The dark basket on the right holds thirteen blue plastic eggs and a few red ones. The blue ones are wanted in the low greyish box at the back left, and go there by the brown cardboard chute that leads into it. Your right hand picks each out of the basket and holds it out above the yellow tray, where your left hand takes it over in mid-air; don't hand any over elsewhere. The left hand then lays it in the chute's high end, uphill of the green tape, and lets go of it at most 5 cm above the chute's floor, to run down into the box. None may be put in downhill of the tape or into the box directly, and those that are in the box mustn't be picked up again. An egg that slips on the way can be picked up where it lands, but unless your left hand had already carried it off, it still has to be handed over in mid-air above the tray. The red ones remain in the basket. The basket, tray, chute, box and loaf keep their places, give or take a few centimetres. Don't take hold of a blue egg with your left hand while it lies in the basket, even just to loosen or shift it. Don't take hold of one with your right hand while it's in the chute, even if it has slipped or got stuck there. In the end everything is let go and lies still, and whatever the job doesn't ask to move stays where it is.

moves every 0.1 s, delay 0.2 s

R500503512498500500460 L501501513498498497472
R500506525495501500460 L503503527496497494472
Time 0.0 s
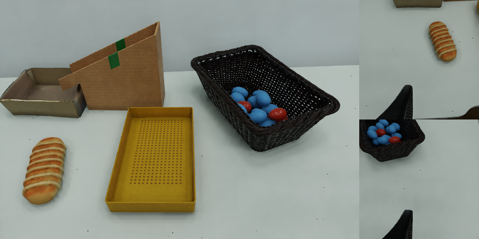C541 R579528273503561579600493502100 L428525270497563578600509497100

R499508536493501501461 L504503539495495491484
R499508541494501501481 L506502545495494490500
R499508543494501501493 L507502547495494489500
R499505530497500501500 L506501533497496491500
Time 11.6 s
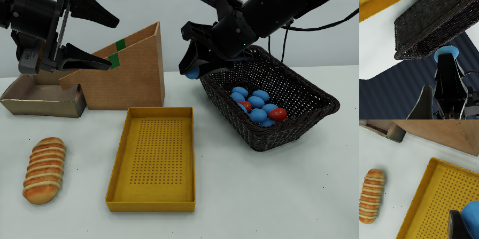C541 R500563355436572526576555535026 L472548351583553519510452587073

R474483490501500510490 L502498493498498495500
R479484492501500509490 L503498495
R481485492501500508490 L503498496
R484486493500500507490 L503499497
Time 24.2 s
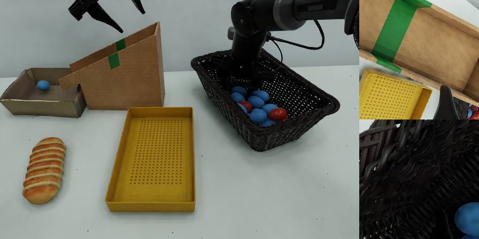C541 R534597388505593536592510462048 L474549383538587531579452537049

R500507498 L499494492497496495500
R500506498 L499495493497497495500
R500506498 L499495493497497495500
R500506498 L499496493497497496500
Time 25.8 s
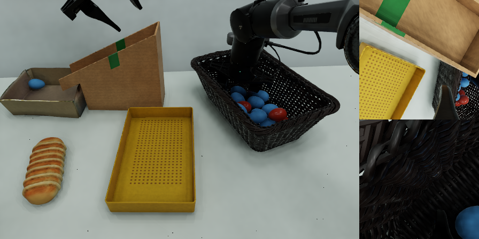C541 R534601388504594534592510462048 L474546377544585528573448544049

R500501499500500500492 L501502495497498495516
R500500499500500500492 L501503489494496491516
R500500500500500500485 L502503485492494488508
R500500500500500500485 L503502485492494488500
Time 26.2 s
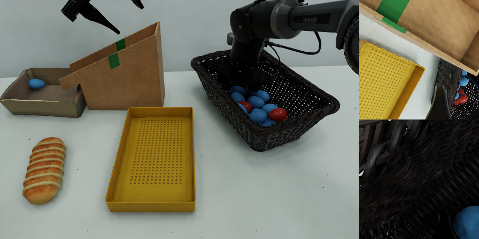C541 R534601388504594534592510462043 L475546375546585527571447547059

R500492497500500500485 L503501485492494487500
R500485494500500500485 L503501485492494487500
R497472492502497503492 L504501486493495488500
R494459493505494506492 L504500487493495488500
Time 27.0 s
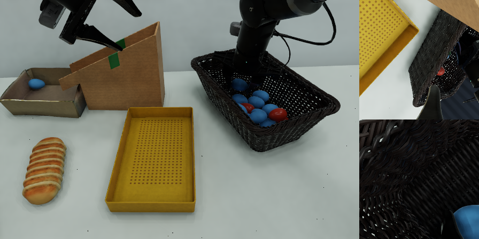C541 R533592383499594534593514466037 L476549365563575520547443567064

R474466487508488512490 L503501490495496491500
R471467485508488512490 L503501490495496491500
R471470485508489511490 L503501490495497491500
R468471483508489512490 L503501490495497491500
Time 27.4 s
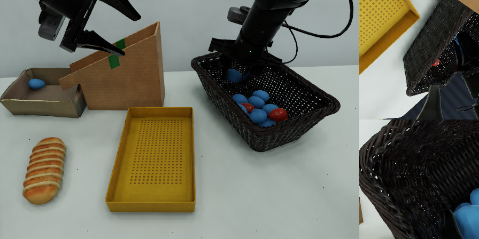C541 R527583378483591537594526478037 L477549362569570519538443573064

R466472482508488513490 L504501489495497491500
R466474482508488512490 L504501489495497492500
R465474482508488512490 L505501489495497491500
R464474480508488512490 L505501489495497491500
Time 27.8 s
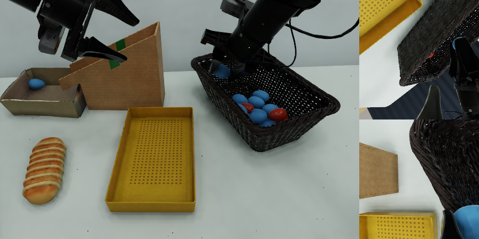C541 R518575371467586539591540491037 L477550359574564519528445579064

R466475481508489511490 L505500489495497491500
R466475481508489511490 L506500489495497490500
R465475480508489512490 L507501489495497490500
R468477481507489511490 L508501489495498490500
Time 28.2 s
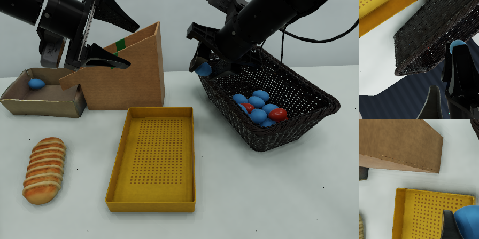C541 R508570365452579538586551504037 L478551356578560519519448583064

R466476479506488511490 L509501489495498490500
R466476478506488511490 L510501490495498490500
R466477478506488511490 L510501491495499491500
R475482484504491508490 L508501493497500493500
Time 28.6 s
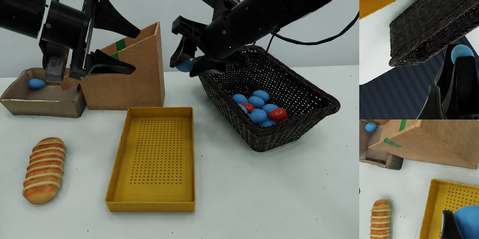C541 R498564360439570538578560516037 L480552354582554521509451587064

R479483487503493507490 L509502493498502495500
R482484488503494506490 L510503493499503497500
R482483488503494505490 L510504494499503498500
R483484489502495505490 L510504494499503498500
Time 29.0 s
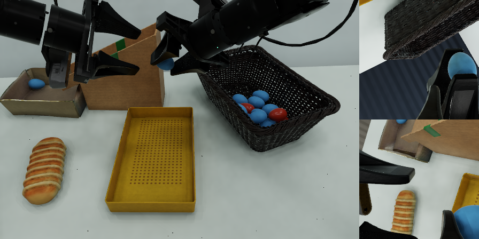C541 R490559355429562534571566526037 L481552353584549523502454589064

R485486489502495504490 L509504494499503498500
R487487491502496504490 L508504495499503499500
R488488492502496504490 L507504495499503499500
R489488492502496504490 L507505495
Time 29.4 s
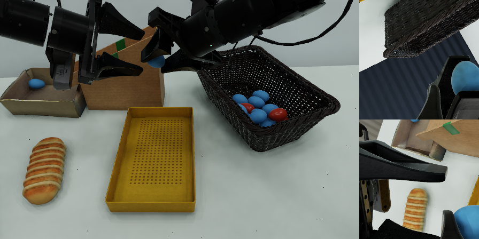C541 R486556352425558532566568530037 L483553352585548523502454589064

R489488492502496503490 L507505495
R490489492502497503490 L507504496
R492490493501497502490 L506504496
R494491495501498502490 L505504496
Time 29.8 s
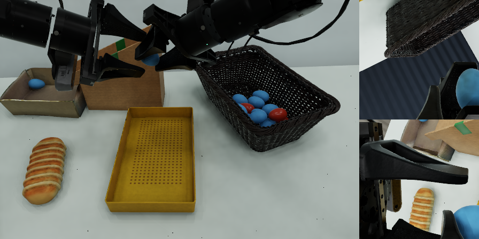C541 R483555351423556531564569533037 L483553352585548522503455589064

R495493496 L505504496
R495493496 L504504497
R495493496 L504503497
R496494497 L503501498
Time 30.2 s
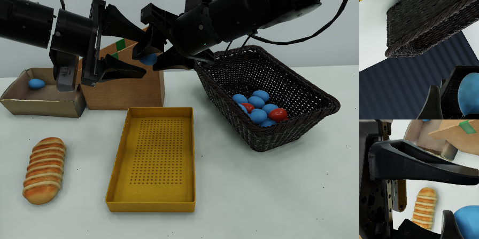C541 R483554351423556531563570533037 L484553352585548522503455589064

R498496498 L502499498
R499498499 L501498499
L501498499
hold
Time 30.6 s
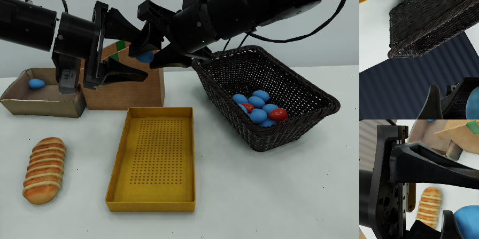C541 R482553350422555530562570534037 L485555351585548521504455589064

hold
hold
L500500500500500500460
L500500500500500500460
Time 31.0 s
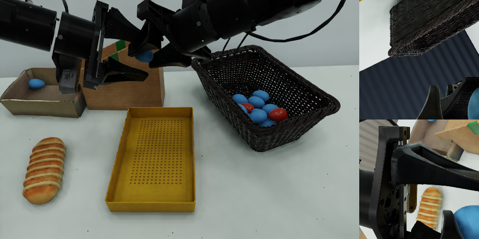C541 R481552350422554530562570535037 L485554351586548520504455589064

L500500500500500500460
L500500500500500500469
L500500500500500500476
L500500500500500500476
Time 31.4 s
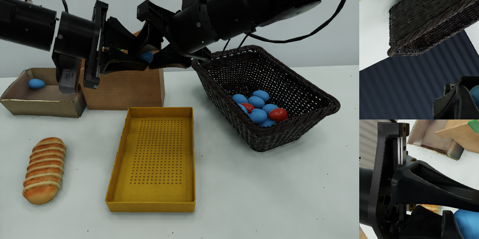C541 R481553349422555529562571534037 L485554351586548520504455589026

L500500500500500500476
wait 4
R501499501500500500522
R502499500500500500522
R506496499500500500514 L498499500501501502490
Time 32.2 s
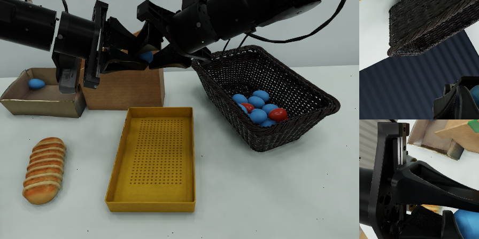C541 R481553349422555529562571534040 L485554351586547520504455589025

R509494496 L495497501502502503490
R517493495497503499500 L491494507505504507490
R522494493495505498500 L488491514508505511490
R527500496491511496500 L487490520510506513490
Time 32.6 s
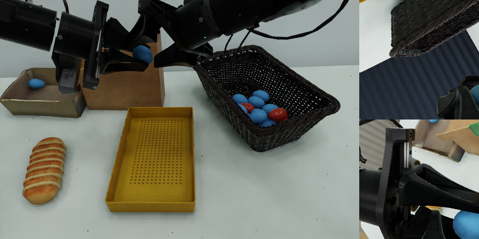C541 R482551349421554530562571535057 L485554351585548520505455589025

R529507500488516494500 L487491522511506515490
R531514505486520492500 L487493524511506515490
R532517508485521492500 L487496525510505516490
R531519509485521492500 L489499526510505516490
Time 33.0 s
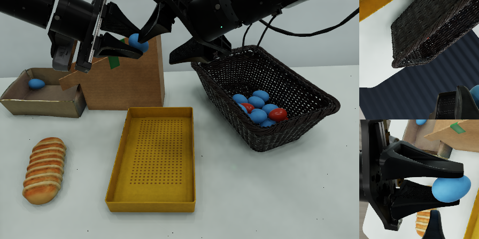C541 R490548348427559534567571521057 L482551356580557517520447582025

R530520509485521492500 L490500525510505516490
R530520510485521492500 L492500525510505515490
R529518512486521492500 L492500526510506515490
R528517514487521492500 L493501526510506515490
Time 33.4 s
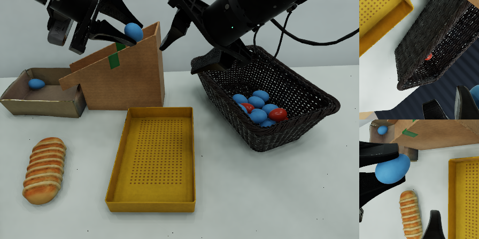C541 R498554349440571537574566493057 L479549364572567518536442573025

R528519514487522492500 L493501525510506515490
R528522513486522492500 L493502524510506515490
R528525511485521492500 L493502525510506515490
R528525510485521492500 L494503525511506515490
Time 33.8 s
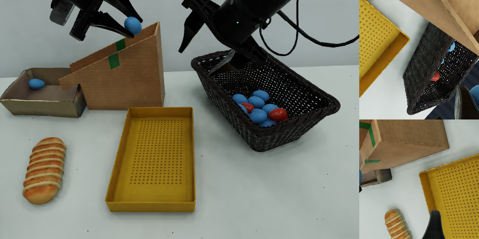C541 R506557352455581538575557467057 L478550372562576521551441563025

R528525510485521492500 L494503525511506515490
R527525510485521492500 L494505525511506515490
R527525510485521492500 L494506525511506515490
R528525509484521491500 L495509524511506515490
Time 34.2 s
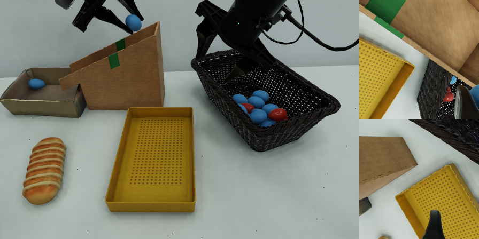C541 R513563355470589533568544442057 L476551380552582524565444551025

R528525508484521491500 L495511523511506515490
R521519505489515493500 L496507517508503510490
R519518504490513494500 L496507514508503509490
R518517505491513494500 L497507513508503509490
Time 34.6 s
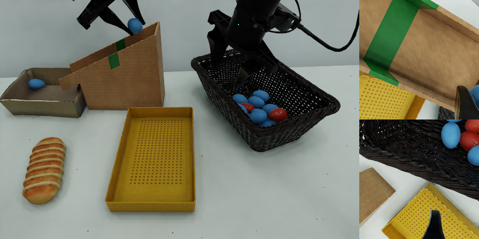C541 R520569358484596523557529423057 L476555386541587528577451540025

R518518506491513494500 L497506514509504509490
R516515503493510495500 L498503513508502506490
R514514502494508496500 L498502512507501504490
R512513502495507496500 L498501512506500502490
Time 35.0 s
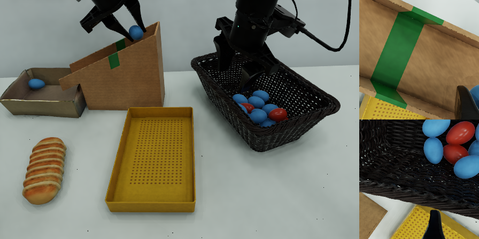C541 R523572360490598517548520415057 L475558388535589529583456535025

R512513503494507496500 L498502511506499502490
R513514502494508495500 L498502511505499502490
R514514502494508495500 L498503511505499502490
R513514502494508495500 L498503510505500502490
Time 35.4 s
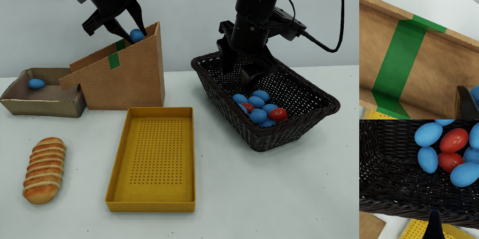C541 R525574361493599513542514410057 L475561389533589531585458532025

R511511501496506496500 L498500509505499501490
R510509500497504497500 L498497509505499501490
R508507500498502498500 L498496508504499500490
R507506500499502498500 L498495507504499500490
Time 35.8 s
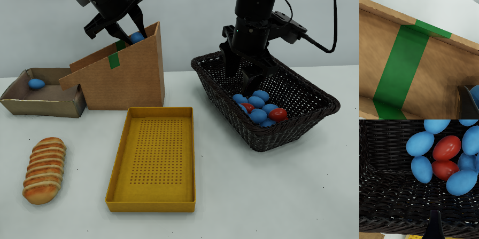C541 R527576362496600509536509407057 L475563389532589531585458531025

R507507500499502498500 L498495507504499500490
R507507500499501498500 L498495507504499500490
R506506499 L498496506503499500490
R504505499 L498497504
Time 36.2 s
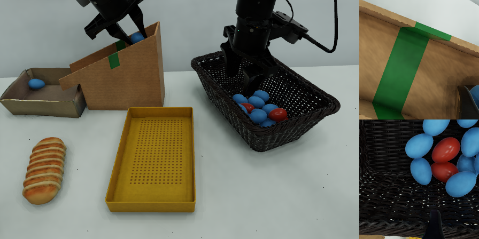C541 R527576362497600508536509407057 L475563390532589532585458531025

R502503499 L498497503
R501502499 L499497502
R501502499 L499498502
L499498501
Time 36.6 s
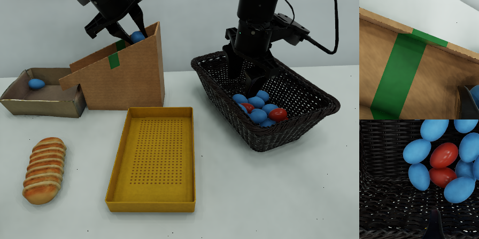C541 R529577362498600508535508407057 L475562391532589534585458531025

hold
hold
hold
hold
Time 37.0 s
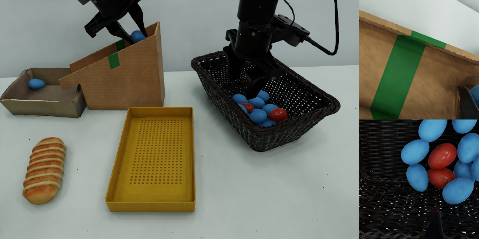C541 R529578362498600508535508407057 L475562391532588534585458530025

R501508501498500504493 L499500500500500500514
R502517501497501507493 L499500500500500500514
R500525501496500510500 L499490498500500500512
R496528502496500512500 L498481495499499499500
R492525502497499510500 L497472485496497495500
R491520502499499506500 L497469478494496492500
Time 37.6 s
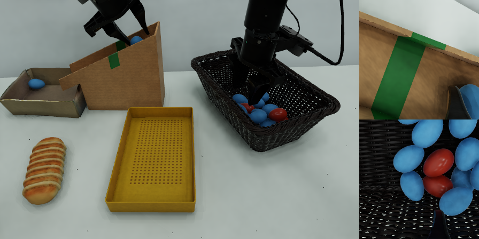C541 R531583361493600503534505406051 L475561391532588535585457530038

R491515503501499503500 L499473476492496491500
R492507504 L501486482493497493500
R492505504 L502493482493498494500
R492505503 L503498480493498494500
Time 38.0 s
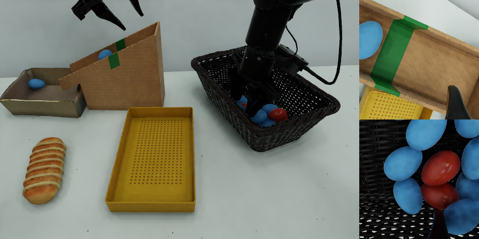C541 R530590361488599500533504406051 L474551388535587535582453534038

R493505502 L503498480493498494500
R493505502 L503496483495498494500
R493504502 L503495488497498495500
R493504502 L503496490497498496500
